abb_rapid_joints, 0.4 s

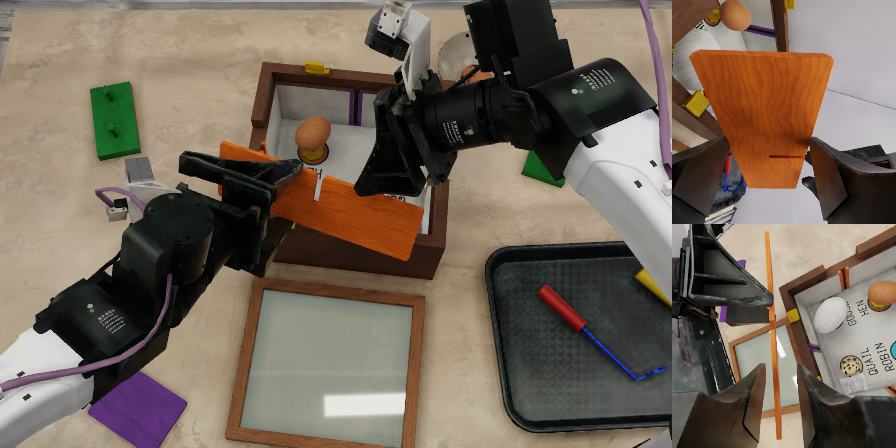R joints 25 97 93 -47 -45 -12, 318 -35 254, 11 83 -55, 83 -38 -41, 29. L joints -40 69 42 0 -15 -97, 312 62 210, 83 -35 -44, 40 -17 90, 75. Camera 0 2 855, 40 0 -92, -1 -100 0
T_ROB_R: MoveAbsJ [25.1,96.5,93.2,-46.9,-45.0,-12.0], vmax, fine, tool0;
T_ROB_R: g_MoveTo 29.5;
T_ROB_L: MoveAbsJ [-39.7,68.9,42.4,0.1,-14.8,-97.2], vmax, fine, tool0;
T_ROB_L: g_MoveTo 75.5;

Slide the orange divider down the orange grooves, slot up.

T_ROB_R: MoveAbsJ [25.2,97.3,94.9,-47.1,-47.5,-13.1], vmax, fine, tool0;
T_ROB_R: g_MoveTo 29.9;
T_ROB_L: MoveAbsJ [-39.6,68.6,42.3,1.2,-14.6,-97.2], vmax, fine, tool0;
T_ROB_L: g_MoveTo 64.5;
